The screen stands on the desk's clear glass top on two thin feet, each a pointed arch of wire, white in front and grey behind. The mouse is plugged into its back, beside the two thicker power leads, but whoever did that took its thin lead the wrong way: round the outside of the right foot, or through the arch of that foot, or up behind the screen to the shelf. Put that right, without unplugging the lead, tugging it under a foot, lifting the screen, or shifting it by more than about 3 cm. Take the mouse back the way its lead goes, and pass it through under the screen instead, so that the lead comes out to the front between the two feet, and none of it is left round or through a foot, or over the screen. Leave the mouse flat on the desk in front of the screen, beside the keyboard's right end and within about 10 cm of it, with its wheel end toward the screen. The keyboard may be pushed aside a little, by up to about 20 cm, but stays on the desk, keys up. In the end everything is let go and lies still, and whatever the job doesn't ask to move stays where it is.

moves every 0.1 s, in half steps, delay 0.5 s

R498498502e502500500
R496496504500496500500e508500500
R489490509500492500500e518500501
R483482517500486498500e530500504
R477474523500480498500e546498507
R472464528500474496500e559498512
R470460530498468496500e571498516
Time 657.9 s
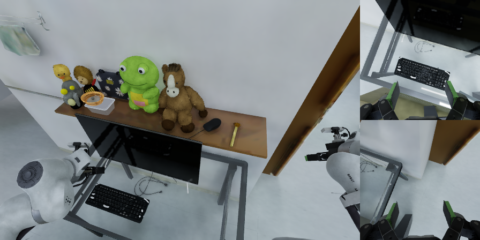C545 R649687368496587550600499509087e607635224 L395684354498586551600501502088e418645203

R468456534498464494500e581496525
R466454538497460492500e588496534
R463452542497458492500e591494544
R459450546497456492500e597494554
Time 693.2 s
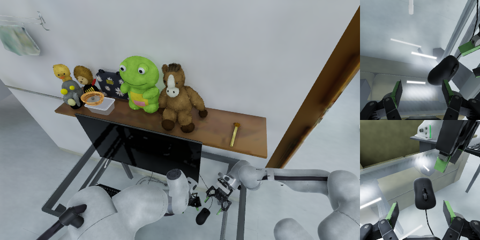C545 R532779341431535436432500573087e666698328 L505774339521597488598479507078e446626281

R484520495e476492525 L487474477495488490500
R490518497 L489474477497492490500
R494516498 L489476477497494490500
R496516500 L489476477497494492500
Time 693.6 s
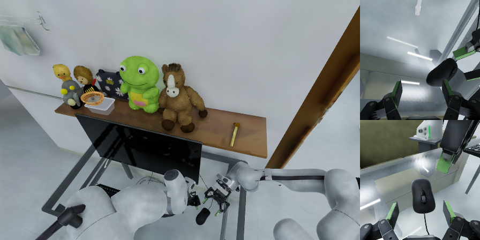C545 R529781340431534436432499573087e665698330 L505774339524596489596478514078e445626281

R496514500 L489476477497496492500
R496514500 L491476479497496492500
R496510502 L497476484499498492500
R498506502 L503478490500500494500
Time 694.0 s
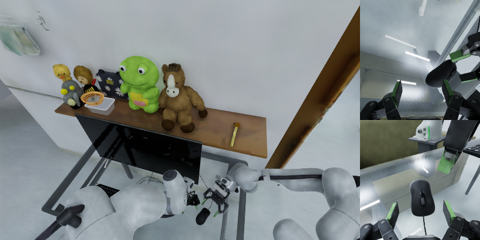C545 R528782339431533436432499573087e663698331 L504774339525596490595477520078e444626281

L504484496
L504494502
L502502504
L500508506
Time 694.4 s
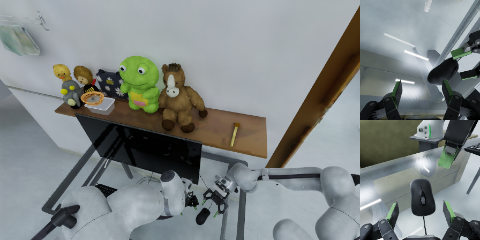C545 R527783338432534435431500572087e662697333 L502773337527596489594476522078e442625281

L500508506
L500508506
L500508506
L500508506
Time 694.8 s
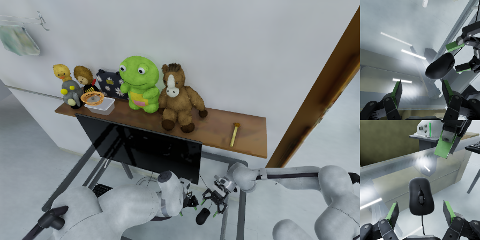C545 R527784339432534435431500572087e661697334 L503770336530595489594473523078e438623280

L500508506
L500508506
L502506506
L504504506
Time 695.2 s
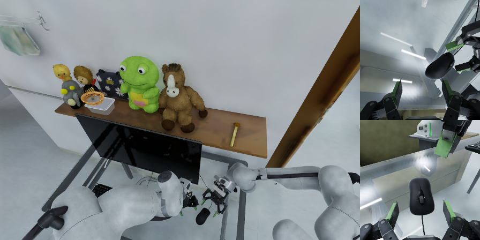C545 R527784339432534435431500572087e661697334 L503770336530595489594473522078e438623280

R500498498 L506502504
R500498496 L504500504
R498498496
hold
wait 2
